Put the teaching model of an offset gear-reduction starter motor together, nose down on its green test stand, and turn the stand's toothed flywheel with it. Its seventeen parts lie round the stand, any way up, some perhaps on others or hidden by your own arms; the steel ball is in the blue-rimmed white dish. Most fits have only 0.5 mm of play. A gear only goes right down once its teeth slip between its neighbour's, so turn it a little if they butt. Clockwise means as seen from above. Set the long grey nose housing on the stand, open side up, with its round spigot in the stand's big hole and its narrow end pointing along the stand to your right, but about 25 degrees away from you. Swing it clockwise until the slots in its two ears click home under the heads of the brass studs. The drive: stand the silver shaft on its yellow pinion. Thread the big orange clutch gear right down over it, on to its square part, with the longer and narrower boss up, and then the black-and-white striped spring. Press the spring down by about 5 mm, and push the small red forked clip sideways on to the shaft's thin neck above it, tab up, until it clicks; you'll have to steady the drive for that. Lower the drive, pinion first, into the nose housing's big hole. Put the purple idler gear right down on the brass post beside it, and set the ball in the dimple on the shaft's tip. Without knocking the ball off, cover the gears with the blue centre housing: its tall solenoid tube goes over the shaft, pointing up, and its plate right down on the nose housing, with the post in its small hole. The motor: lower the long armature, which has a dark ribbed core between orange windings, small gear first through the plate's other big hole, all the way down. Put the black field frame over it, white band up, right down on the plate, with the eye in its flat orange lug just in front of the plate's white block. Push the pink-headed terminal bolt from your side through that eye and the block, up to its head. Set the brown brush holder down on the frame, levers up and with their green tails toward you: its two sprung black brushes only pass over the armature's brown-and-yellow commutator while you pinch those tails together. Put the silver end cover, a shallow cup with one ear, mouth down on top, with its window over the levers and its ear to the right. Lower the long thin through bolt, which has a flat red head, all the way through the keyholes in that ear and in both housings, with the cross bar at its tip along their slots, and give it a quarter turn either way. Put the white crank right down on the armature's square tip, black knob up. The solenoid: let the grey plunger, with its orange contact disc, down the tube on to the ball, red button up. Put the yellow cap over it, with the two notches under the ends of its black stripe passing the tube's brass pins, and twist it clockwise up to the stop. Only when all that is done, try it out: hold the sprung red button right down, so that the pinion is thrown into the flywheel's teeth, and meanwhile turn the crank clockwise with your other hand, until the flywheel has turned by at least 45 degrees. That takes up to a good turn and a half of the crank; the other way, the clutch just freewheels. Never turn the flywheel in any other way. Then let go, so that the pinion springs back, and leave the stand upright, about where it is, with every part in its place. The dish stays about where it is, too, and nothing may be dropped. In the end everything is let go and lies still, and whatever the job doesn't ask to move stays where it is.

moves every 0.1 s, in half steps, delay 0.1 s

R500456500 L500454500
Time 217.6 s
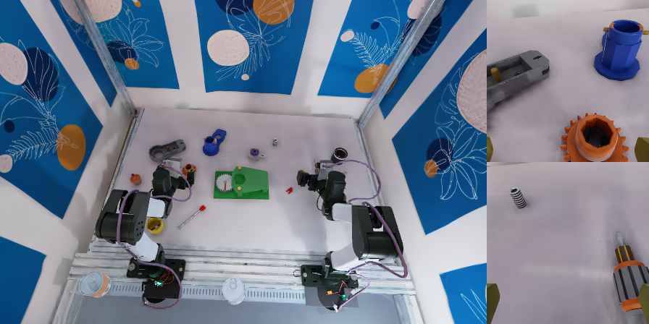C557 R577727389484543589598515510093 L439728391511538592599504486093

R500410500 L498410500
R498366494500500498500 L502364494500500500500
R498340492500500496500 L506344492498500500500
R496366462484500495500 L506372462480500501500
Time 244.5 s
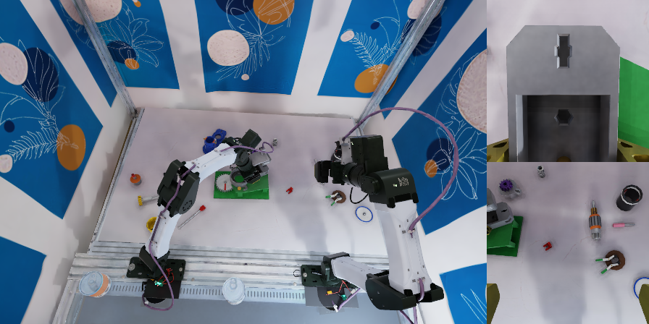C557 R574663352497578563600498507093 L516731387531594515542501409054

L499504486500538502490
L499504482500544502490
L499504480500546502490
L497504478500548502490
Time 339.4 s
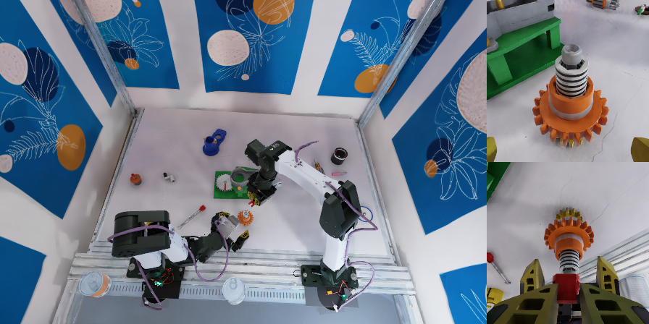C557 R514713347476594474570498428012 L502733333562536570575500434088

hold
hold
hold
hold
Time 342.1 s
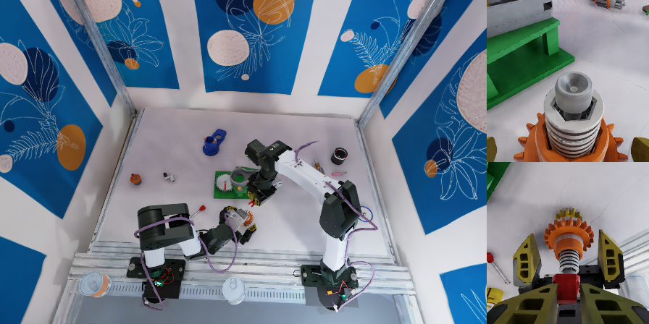C557 R514713347476594474570498428012 L509737341561536570575500434088

L504498502
hold
hold
hold
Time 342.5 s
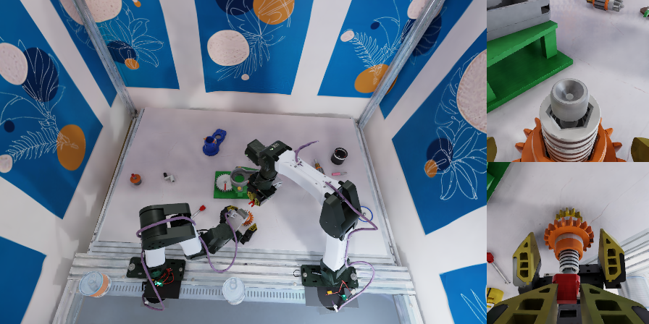C557 R514713347476594474570498428012 L509737341562535570575500434088

hold
hold
L498502500500500500463
L498502500500500500463
L498502500500500500480
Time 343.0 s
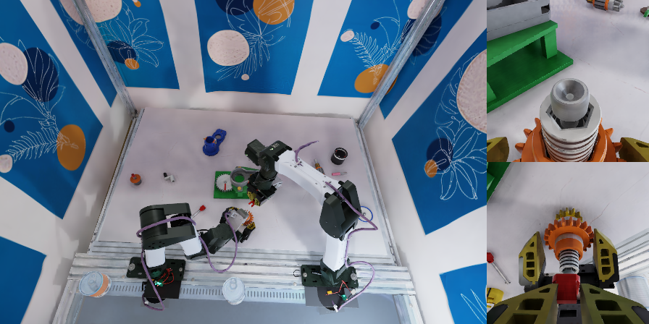C557 R514713347476594474570498428012 L510737341562535570574500433064

L498502500500498500488
L496502500500498500488
L498500500500498500488
hold
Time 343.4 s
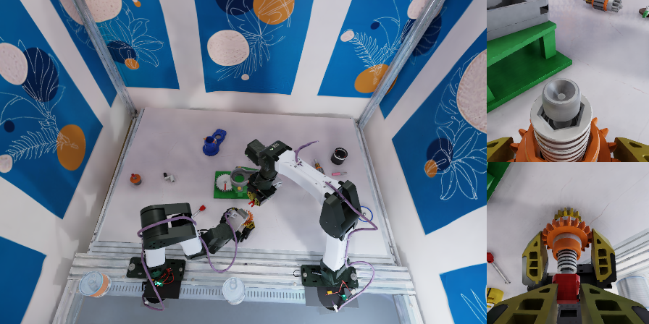C557 R514713347476594474570498428012 L510737341563535570574500433064

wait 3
R494510494
R489516488502498498490
R485520487
R485524483502498496490
R489522488
R494524494
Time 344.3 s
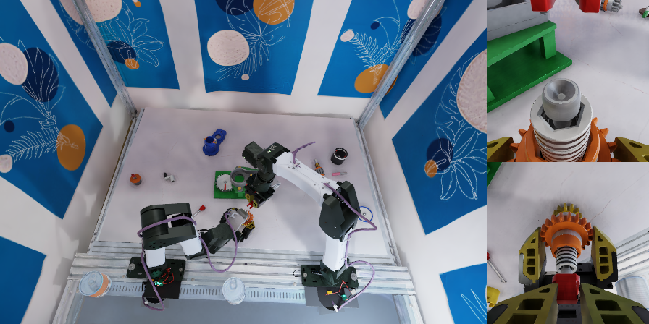C557 R513714345476594474571499430012 L510737341563535570574500433064

R498528498502504496490
R500532498502504494490
R500532498502504496490
R498526500
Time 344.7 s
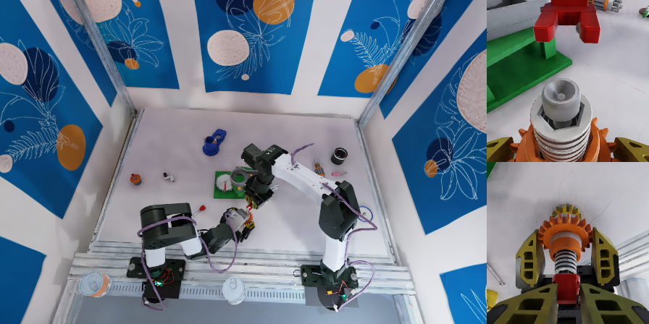C557 R512717344476594474571498429012 L510737341562535570575500433064

R500522500
R500516500
R500516500
R502514498
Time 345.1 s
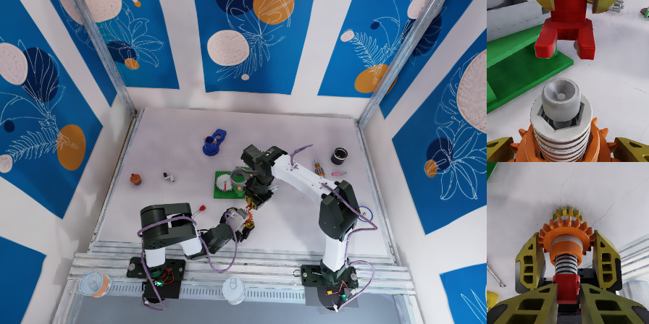C557 R512718345476594474571499429012 L509737341562535570575500434064

R502514498
R502512498
R500506500
hold
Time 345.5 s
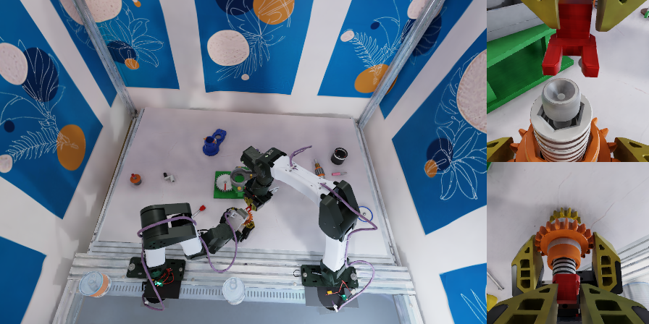C557 R512719344477594474570498429012 L509737341562535570575500434064

hold
hold
hold
hold
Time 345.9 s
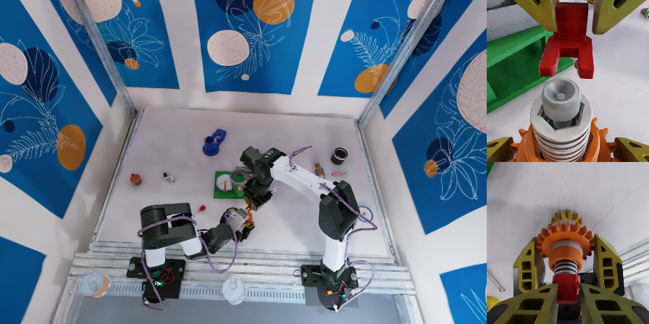C557 R512719344477594475570498428012 L509737341562535570575500434064

R496504496
R492508492500498498490
R490512490
R490514492
R494518494
R498518494498500496490
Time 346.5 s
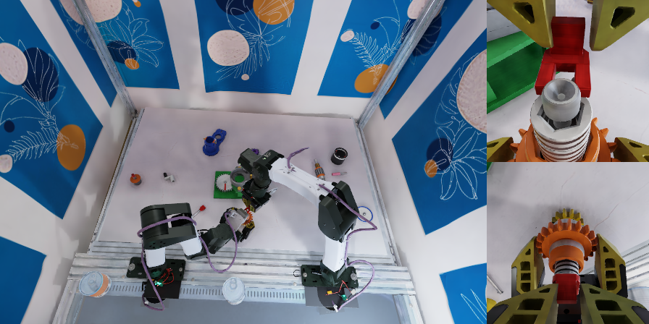C557 R511720343478595476570498429012 L509737341562535570575500434064

R498520492
R498522492
R498520492
R498516492
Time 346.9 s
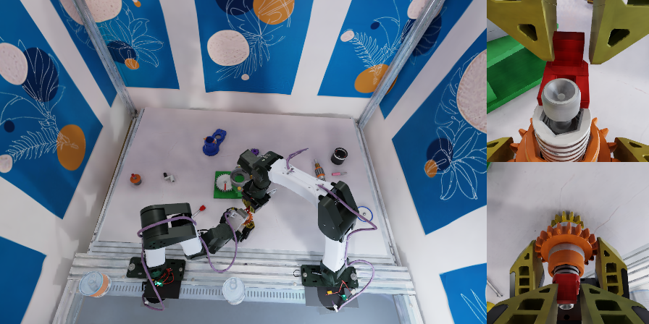C557 R511722343479595477570498429012 L509737341562535570575500434064

R498512494
R500512494
R500512494
R500512494
R500512496
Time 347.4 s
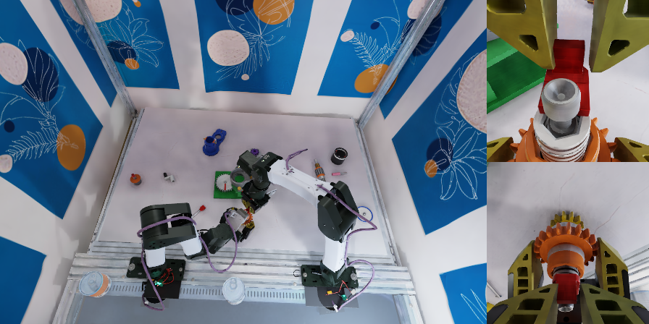C557 R510722343479595477570498429012 L509737341562535570575500434064

R500510496
R500510496
R500508496
R502508498
R502506498
R502506498
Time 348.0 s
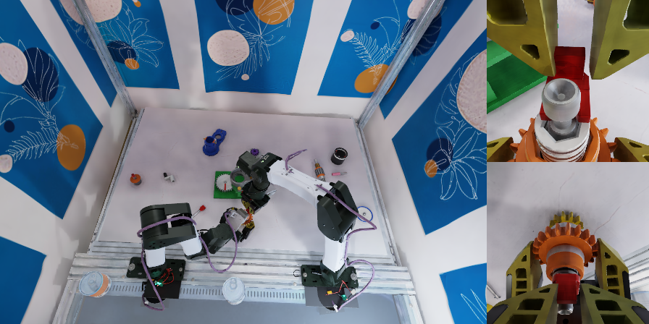C557 R510723343479595476570498429012 L509737341562535570575500434064

R502506498
R498504494
R493504488496500498490
R491504486
R487502485
R483500483
R487500485496500500490
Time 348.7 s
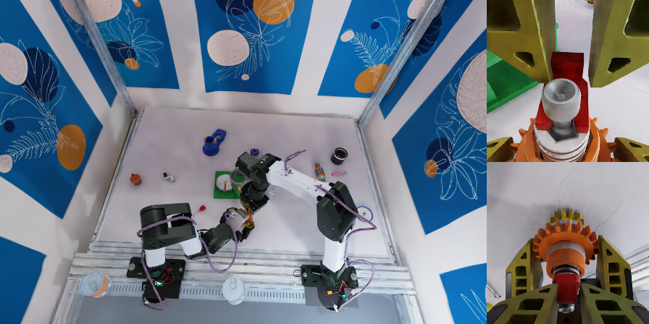C557 R509723342479595476570498429012 L509737341562535570575500434064

R491500488
R494500492
R494500492
R494500492
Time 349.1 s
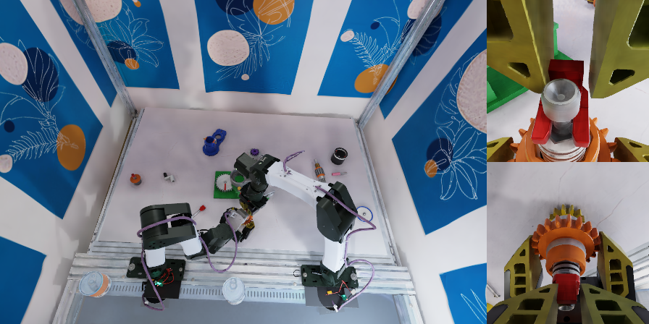C557 R508723341479595476570498428012 L509737341562535570575500434064

R494500492
R494500492
R494500492
R494500492
R498500496 L500502500500502500518
R500500500500500498490 L500502500500500500518
L500500498500502500514
hold
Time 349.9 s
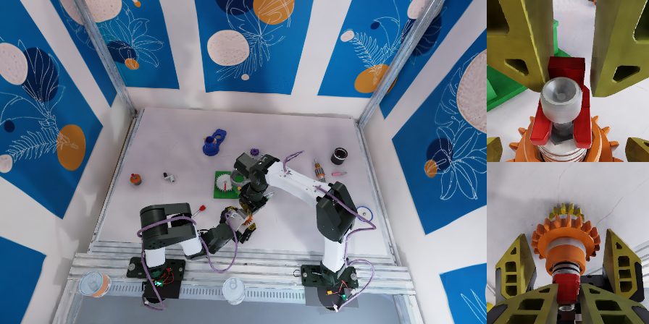C557 R508723341478595476570498428012 L509737341561536570575501434081

R502500500500500498539
R500500500500500498539 L502496500
R500500500500500500528 L502496498
R502496502 L502496498
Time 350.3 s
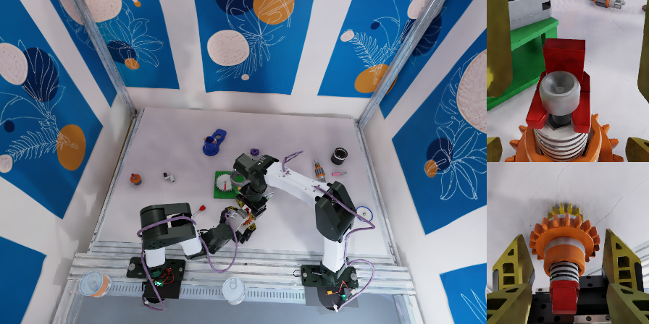C557 R508724340479595475570496429049 L509737341561536570575501434081

R502490504 L502496500
R502490504 L504494500
R500490504 L504494500
R500490504 L504494500
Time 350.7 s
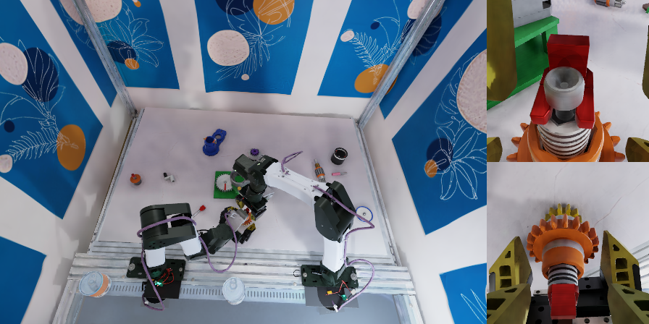C557 R508724340480595475570496429050 L509737341561536570575501434081

R500490504 L504494500
R500490504
R500490504
R500490502
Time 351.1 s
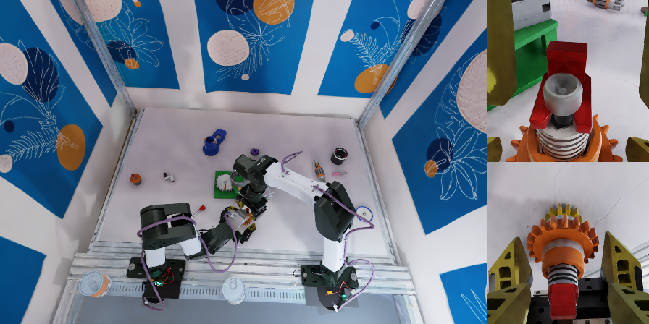C557 R508724340480595475570496429050 L509737341562536570575500434081

R500490502
R498492502
R500494502
hold
hold
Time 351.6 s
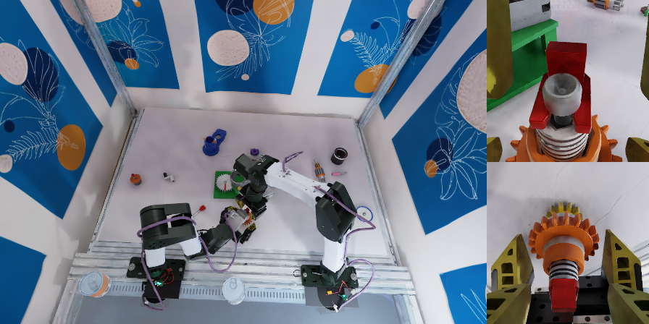C557 R508723340479595475570497429050 L509737341562536570575500434081

hold
L481498487500496504500
L463496472498494506500
R508486500500498496500 L436494459497490516500
R518474497498498494500 L418498458495486526500
R520468497498498494500 L419510470493484530500
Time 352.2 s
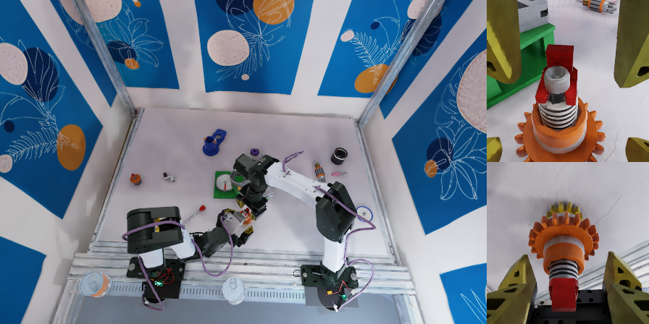C557 R508723340479595475570497429050 L505731335563535569574500432081

R520464503506490492500 L411508490493478528500
R520462507512484489500 L404506502495474528500
R517466511516480489500 L408500506497476524500
R512472503518476489508 L423492526499474514500
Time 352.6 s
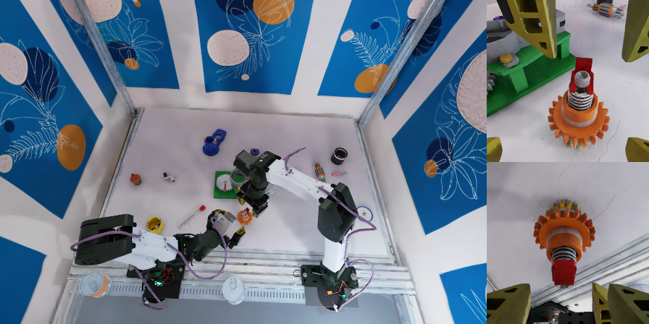C557 R509718342481596478572498430050 L497725334559536573578501437081

R510478498519472487508 L434494543498472510500
R506480492520472489500 L444492553498470504500
R502482490522470489506 L445494565500468502500
R502484492524470489506 L447496570500468502500
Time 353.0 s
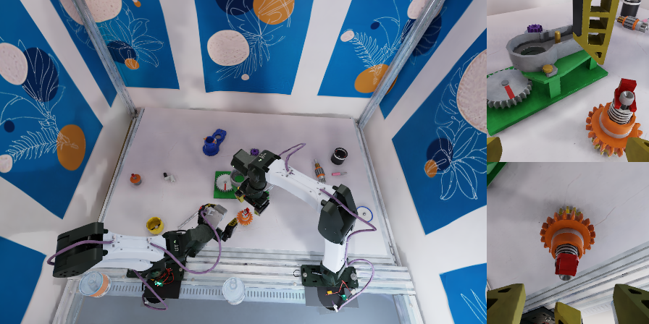C557 R509715342486598486578502438059 L489720340550534579584500446081

R502484496524470489500 L449498572500468502500
R500488494524470489500 L453496570500470502500
R498490496524470489500 L455494568500472502500
R498492496524468489500 L455488570502474500500
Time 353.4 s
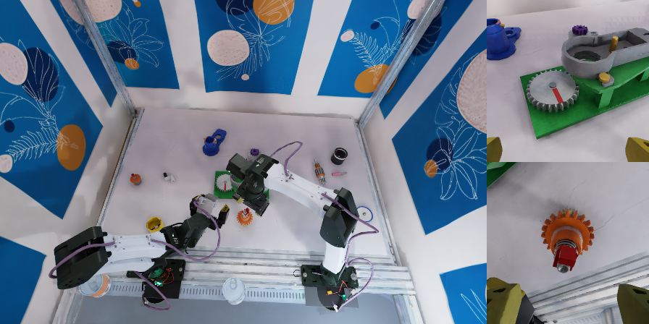C557 R509713340491599494585505448063 L479721351534535587593501464081

R496498496524468489500 L455482572504474498500
R496502498526468489500 L457480574506474496500
R496506498526470489500 L459478574506474496500
R496514498526470489507 L459478576508472496500
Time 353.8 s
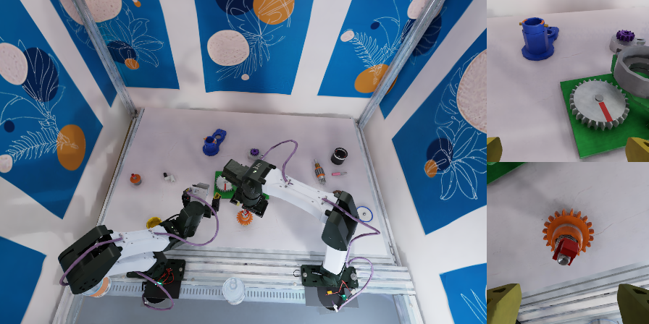C557 R508712339495600503592505460063 L469721362518536592598501481081

R494520500526470489507 L460480580508472496500
R492522500526468489500 L460484582508470496500
R492516504522476493500 L475482561508480496500
R492518504524474493500 L478488553506482498500
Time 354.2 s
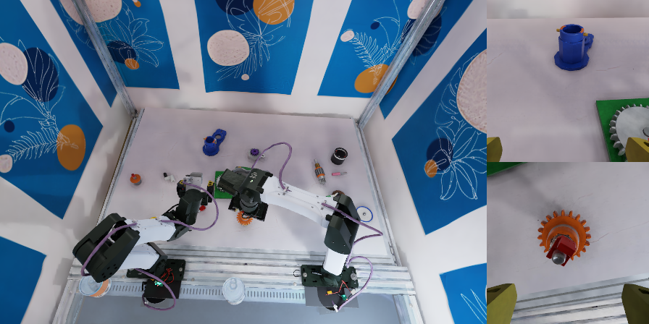C557 R508714336500599512596503473070 L460722373502535594600501497081

R492520504526474493500 L478494549506484498500
R490522502526472491500 L474504551502484500500
R488516507520478493500 L484502539502488500500
R488512511520482495507 L490498535504490500500
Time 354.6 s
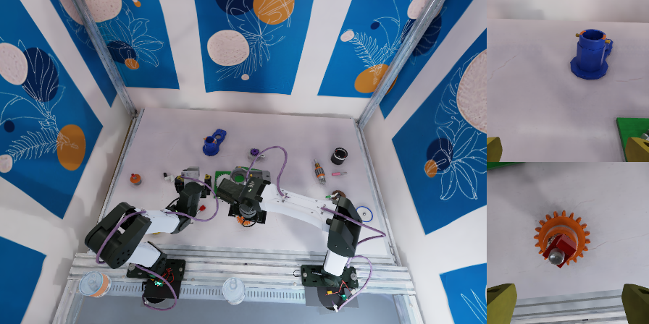C557 R508717335502598520599502483070 L456723379495535594600501505081

R490512510518484497507 L491496532504492500500
R492514506518482495500 L487500533502490500500
R492510504516484495500 L487498531502490500500
R490508506516484497500 L489498529502492500500
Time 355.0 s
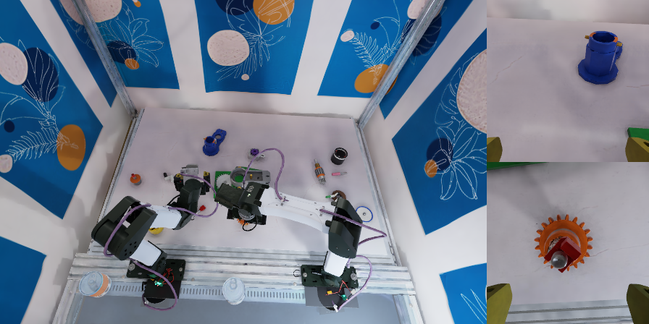C557 R508719335502597525599501489076 L454724383491534594600501509081

R492508506514486497500 L489500527502492500500
R492510506514486497500 L487502525500492502500
R490508506514486495500 L489504525500492502500
R492508506512488497500 L493500520500494500500
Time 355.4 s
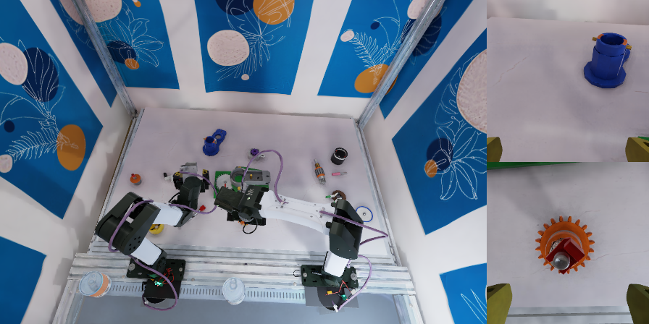C557 R507720335502596528600500493076 L453724385488534593599501512081

R492506506510490498500 L495500516
R494506506508492498500 L497498512
R494504506508494498500 L499498512
R494504506508494498500 L499498512
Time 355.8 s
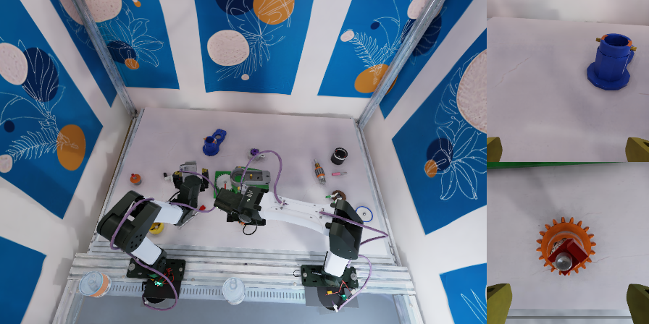C557 R507720335502595530600500496076 L452725386487534593599501513081

R494504504506494498500 L501498512
R498504502 L498500508
R498504502 L498504504
R500504500 L496504500
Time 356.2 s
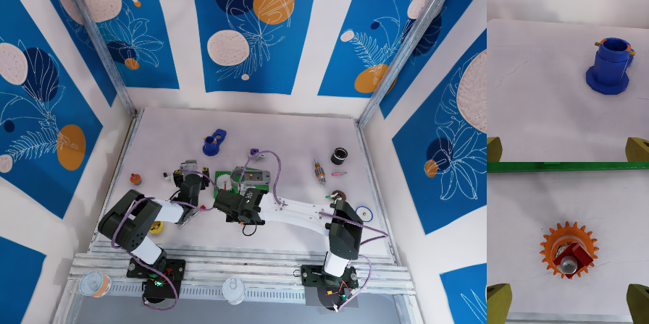C557 R506720336501594533600499498076 L452724387487534593599501513081

L498504500
hold
hold
hold
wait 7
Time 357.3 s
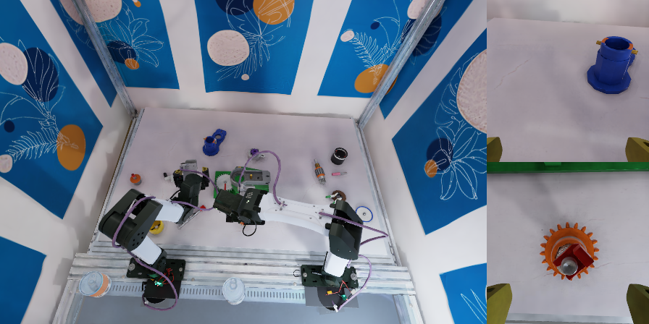C557 R506720336501594533600499499076 L452724387487534593599501514081

R502524508
R503540514
R501550518498502500500
R497546522
